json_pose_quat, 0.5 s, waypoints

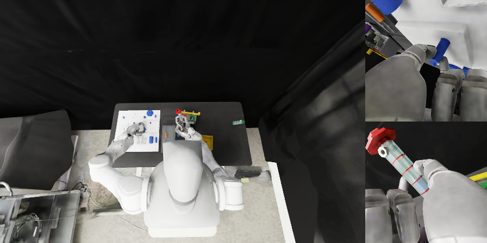R 522 13 194, 93 10 36, 3 -98 20, 21, tips -39 -81 196, -38 -109 196, -19 -77 100, 0 -79 94, 19 -84 81. L 477 326 48, 21 -53 -82, 93 36 0, 13, tips -39 87 192, -38 107 193, -17 76 101, 2 78 95, 22 81 85. Camera 48 -4 1268, 37 0 -93, -1 -100 -1
{"right": {"position": [0.522, 0.013, 0.194], "rotation": [0.045, 0.558, 0.090, 0.824], "gripper": 0.021, "thumb": [-0.039, -0.081, 0.196], "index": [-0.038, -0.109, 0.196], "middle": [-0.019, -0.077, 0.100], "ring": [0.000, -0.079, 0.094], "little": [0.019, -0.084, 0.081]}, "left": {"position": [0.477, 0.326, 0.048], "rotation": [0.247, 0.538, 0.788, -0.170], "gripper": 0.013, "thumb": [-0.039, 0.087, 0.192], "index": [-0.038, 0.107, 0.193], "middle": [-0.017, 0.076, 0.101], "ring": [0.002, 0.078, 0.095], "little": [0.022, 0.081, 0.085]}}

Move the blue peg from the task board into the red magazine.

{"right": {"gripper": 0.000}, "left": {"position": [0.477, 0.326, 0.065], "rotation": [0.246, 0.537, 0.789, -0.170], "gripper": 0.000}}
